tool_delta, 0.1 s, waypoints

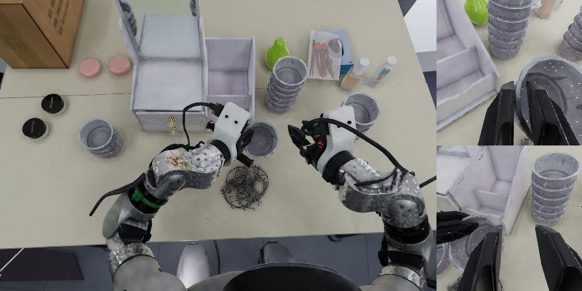R 153 512 240, -39 44 81, 92 16 36, 28. L 65 565 259, 58 48 65, 78 -12 -61, 11. Camera 694, 0 93 37, 100 0 0

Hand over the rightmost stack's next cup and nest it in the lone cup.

R517598483490488517501 L438463434493489487489
